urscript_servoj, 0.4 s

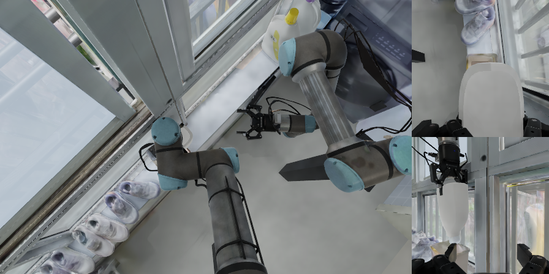R joints 62 5 116 -302 -20 -180, 453 -157 263, 75 66 0, 66 -75 0, 88. L joints 52 -61 106 -138 -88 57, 556 91 367, 6 -1 -100, 99 -9 6, 71. Camera 365 119 1364, 12 -13 -98, -72 -69 0
servoj([1.0774, 0.0894, 2.0320, -5.2657, -0.3506, -3.1343]) # right
rq_move(0) # right
servoj([0.9018, -1.0571, 1.8494, -2.4098, -1.5349, 0.9932]) # left
rq_move(48) # left

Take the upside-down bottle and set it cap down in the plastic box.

rq_move(1) # right
servoj([0.9326, -1.0346, 1.8939, -2.4667, -1.5107, 1.0336]) # left
rq_move(163) # left
